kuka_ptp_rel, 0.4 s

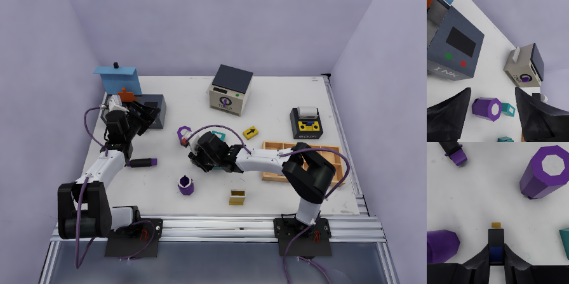R joints 56 103 60 -2 -2 -4, 240 73 55, 35 62 -70, 87 -49 0, 20. L joints 3 73 36 19 14 -48, 389 253 164, 92 -19 -34, 14 -64 75, 71. Camera -150 10 957, 47 1 -88, 0 -100 -1

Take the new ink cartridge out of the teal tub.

R: PTP_REL {A1 -0.33, A2 1.02, A3 -1.36, A4 2.38, A5 -0.25, A6 -0.23}
R: GRIP(0.0)
L: PTP_REL {A1 0.00, A2 0.20, A3 0.00, A4 0.00, A5 0.00, A6 0.00}
L: GRIP(71.2)
